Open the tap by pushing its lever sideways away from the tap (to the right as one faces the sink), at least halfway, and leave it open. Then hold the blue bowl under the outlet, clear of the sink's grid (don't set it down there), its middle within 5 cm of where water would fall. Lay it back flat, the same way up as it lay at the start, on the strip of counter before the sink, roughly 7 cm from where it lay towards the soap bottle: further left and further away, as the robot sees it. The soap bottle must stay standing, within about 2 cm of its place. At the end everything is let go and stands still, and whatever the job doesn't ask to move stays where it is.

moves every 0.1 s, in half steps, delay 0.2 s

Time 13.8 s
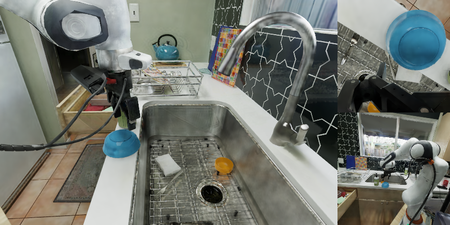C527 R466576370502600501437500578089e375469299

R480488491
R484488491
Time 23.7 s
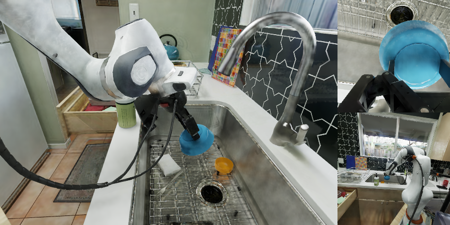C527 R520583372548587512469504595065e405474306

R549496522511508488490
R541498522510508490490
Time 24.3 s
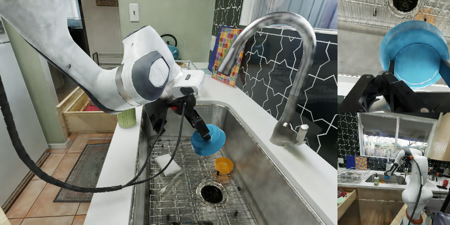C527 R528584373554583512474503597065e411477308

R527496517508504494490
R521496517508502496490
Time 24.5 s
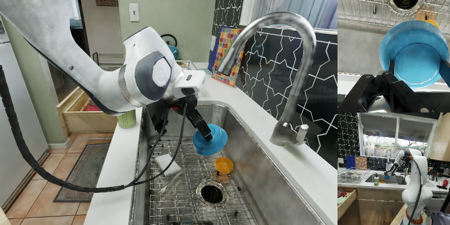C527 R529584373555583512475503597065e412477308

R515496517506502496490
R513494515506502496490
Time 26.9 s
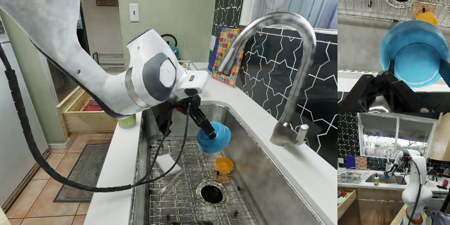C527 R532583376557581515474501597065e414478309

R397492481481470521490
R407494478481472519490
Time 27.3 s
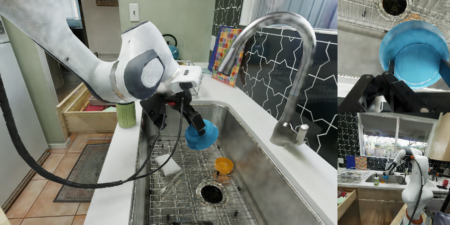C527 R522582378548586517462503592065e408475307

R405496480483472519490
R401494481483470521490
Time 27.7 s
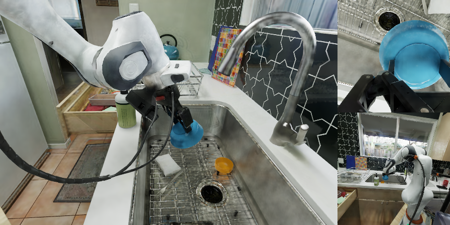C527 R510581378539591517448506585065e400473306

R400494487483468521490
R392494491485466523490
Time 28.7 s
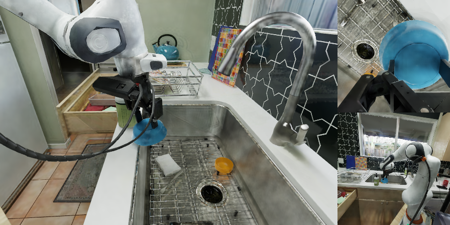C527 R481579377514599506420508560065e385470303

R408504502489470522490
R420508502493474520490
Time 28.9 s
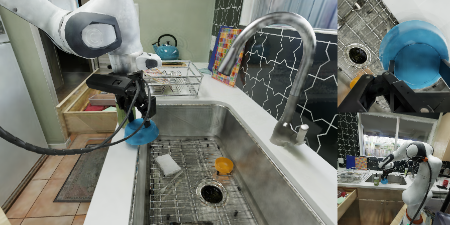C527 R475578376510599503416506554065e383469302

R436518505497482516490
R450524508499488512490
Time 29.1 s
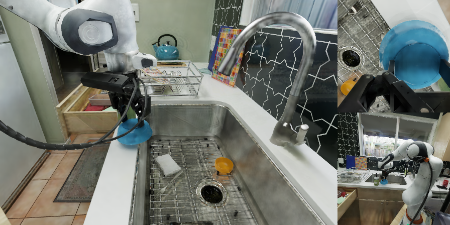C527 R470579377506600500413505548065e382469302

R456530506502494510490
R464524506502494508490
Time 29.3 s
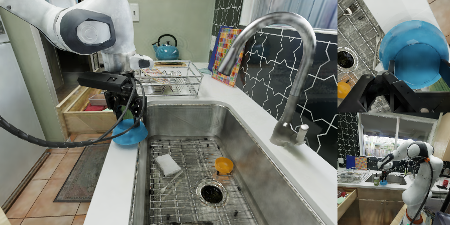C527 R467580377504600499411504545065e382469302

R471522513504496506490
R477520517504496506490
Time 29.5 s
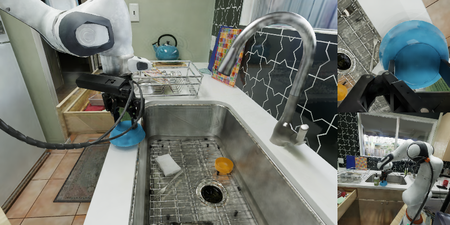C527 R465581377503600498410503544065e382469302

R479522521504498506490
R481522521504498506490
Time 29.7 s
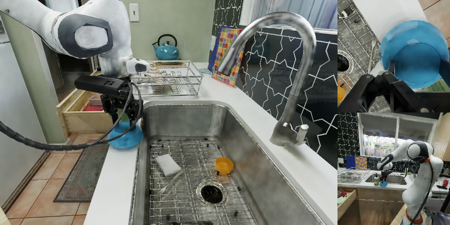C527 R464582377503600498410503544065e382469302

R485520525506498504490
R487518527506500504490
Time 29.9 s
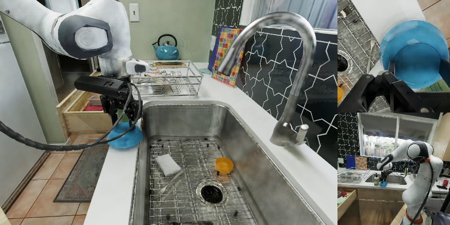C527 R463583377502600498410503543065e382469303

R487514527504500504490
R485512523504500504490
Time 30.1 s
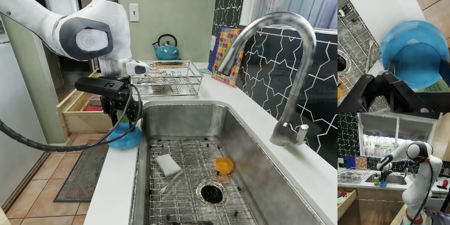C527 R463584378502600498410503542065e383469303

R487510521504502504490
R489506520
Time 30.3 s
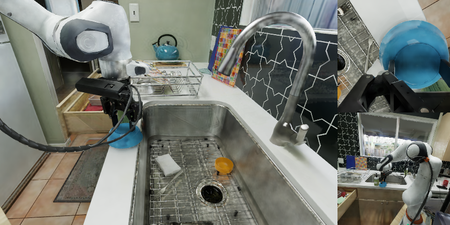C527 R463585379502600498409503542065e383469303

R489506518
R489506516
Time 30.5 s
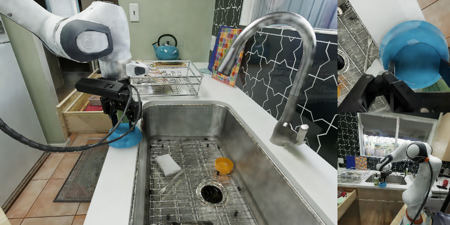C527 R463585379502600498409503542065e383469304

R489506516
R491506516
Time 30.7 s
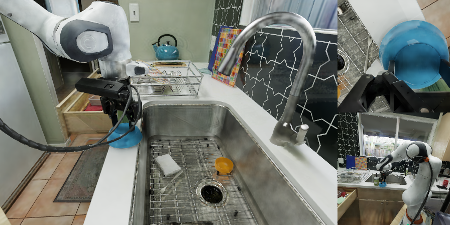C527 R462585379502600499409503542065e383470304

R493506512
R498506508
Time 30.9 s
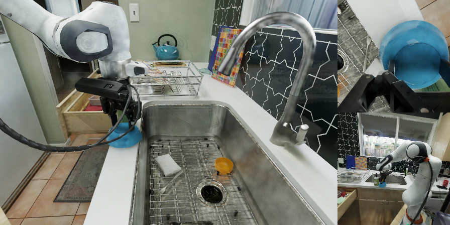C527 R462585380502600499410502543065e383470304

R500504504
hold
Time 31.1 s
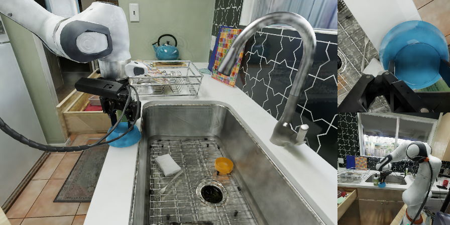C527 R461585381501600500410501543065e383470304

hold
R502502498
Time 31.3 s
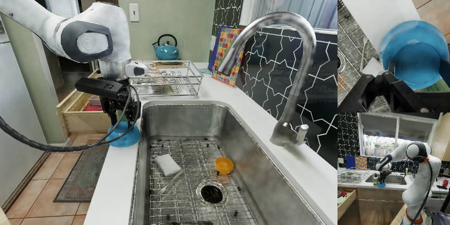C527 R461585382501600500410500543065e384470304

R502502496
R502502496
R500502496
R500502496
R500502496
R500502496
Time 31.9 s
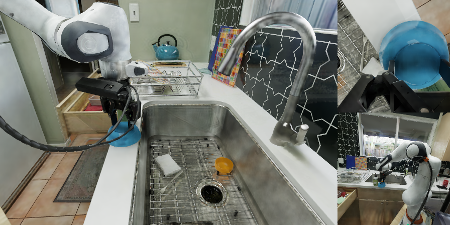C527 R461585382501600500410500543065e384470304

R500502496500498500524
R500502496500498500524
R500502496500498500524
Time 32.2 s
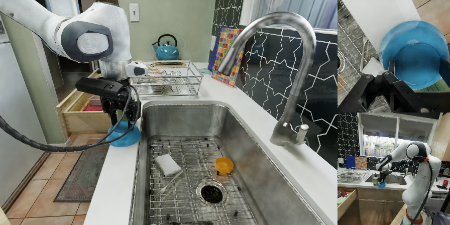C527 R461585382500600500410500543065e384470304

R500500498500498500516
R502494500500498498507
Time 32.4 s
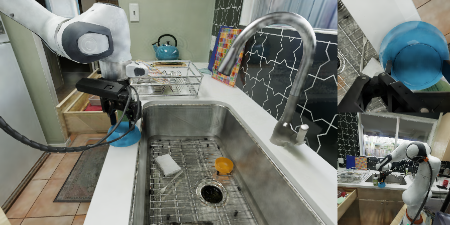C527 R461586382500600500410500543077e384470304

R500490500
R500490500
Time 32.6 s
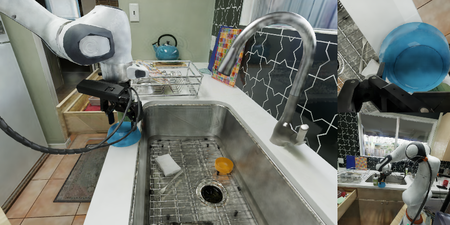C527 R461587381499600500410499543089e385470305

R500490500
R500490500
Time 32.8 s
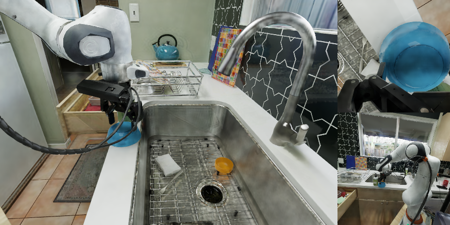C527 R461587381500600500410500543089e385470305

R498492498
R498494498
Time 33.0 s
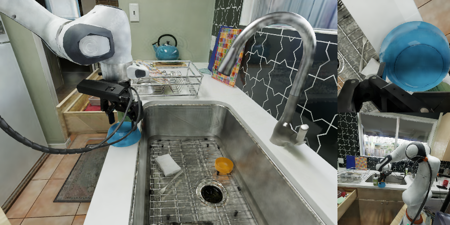C527 R461586382500600500410500543089e385470305

hold
R496470496
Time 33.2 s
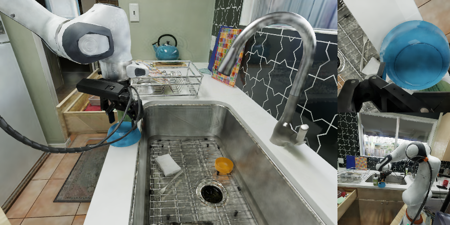C527 R462586382501600500410500543089e384470304

R496442496
R496396492
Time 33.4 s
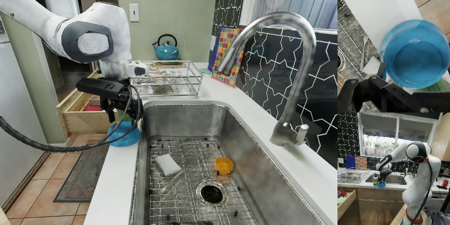C527 R462585382501600501410501543089e384470304

R497358488
R499336482
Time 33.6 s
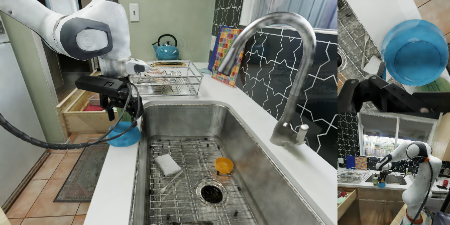C527 R462582382502600500410501543089e382469303

R497328478
R495378482
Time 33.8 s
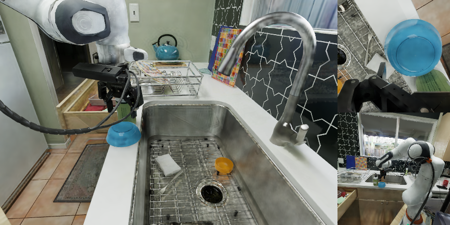C527 R462572381502600499409502542089e378469301

R494432490502500506500
R494480498500500508500
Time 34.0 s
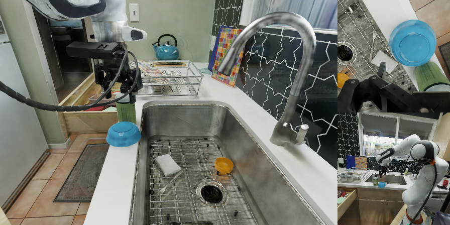C527 R462559379503600500410503543089e374469299

R496504502500500510500
R498508504500500510500
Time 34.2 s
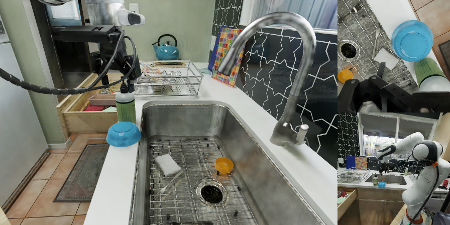C527 R462553378504600500410504543089e371469297

R500506504500500508500
R500502506502500506500
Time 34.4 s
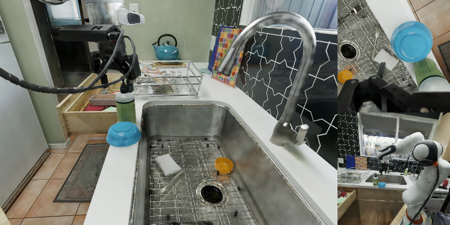C527 R462553378504600500410503542089e371469297

R502500506
R500498506
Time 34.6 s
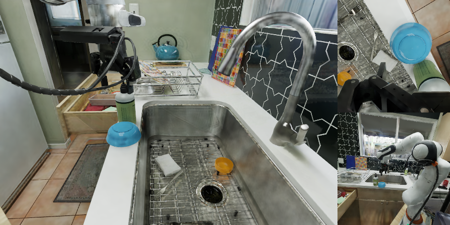C527 R461554378502600499409502542089e372469298

R498498504
hold
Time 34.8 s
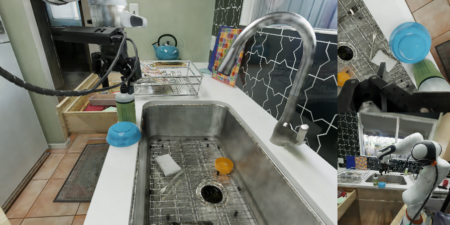C527 R462554378501600500409501543089e373469298

hold
hold
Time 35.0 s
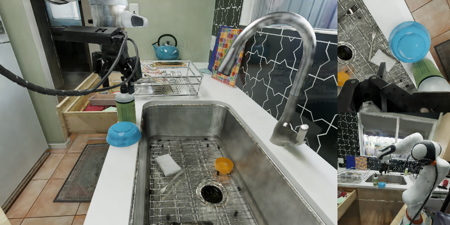C527 R462554378500600500409500542089e374469298

hold
hold
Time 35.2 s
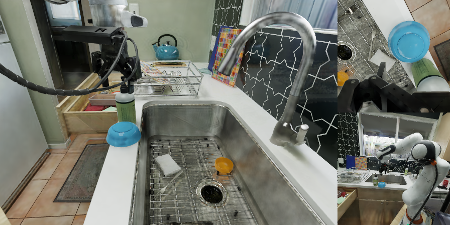C527 R461554379500600500409500542089e374469298

hold
hold
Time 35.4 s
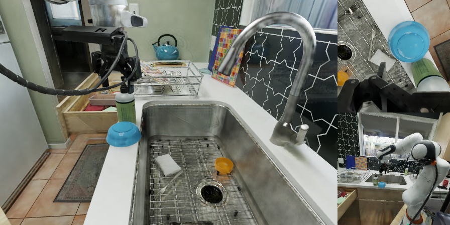C527 R461554379500600500409500542089e374469298

hold
hold
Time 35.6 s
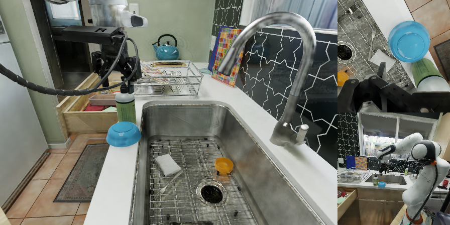C527 R462554379500600500409500542089e374469298

hold
hold
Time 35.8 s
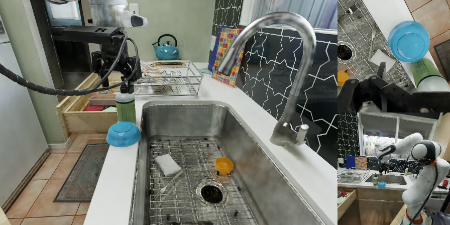C527 R462554379500600500409500542089e374469298

hold
hold
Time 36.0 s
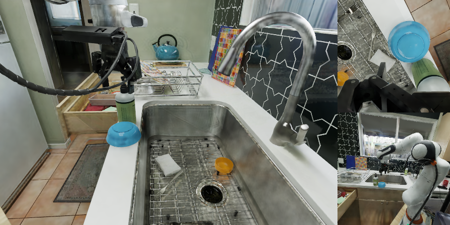C527 R462554379500600500409500542089e374469298

hold
hold
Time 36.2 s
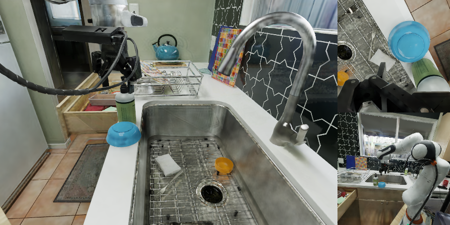C527 R462553379500600500409500542089e374469298

done
